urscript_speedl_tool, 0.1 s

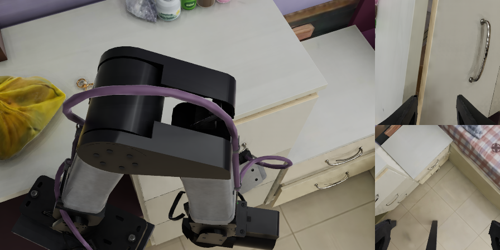R 415 401 255, 19 88 44, 91 1 -41, 90. L 39 722 316, 3 55 84, 38 77 -52, 36. Camera 716, 1 88 47, 100 -1 0

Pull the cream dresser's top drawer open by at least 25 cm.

speedl(in_tool([0.000, 0.000, 0.000, 0.00, 0.00, 0.00]), a=5) # right
rq_move(0) # right
speedl(in_tool([-0.015, 0.135, 0.022, 0.22, 0.07, 0.36]), a=5) # left
rq_move(156) # left
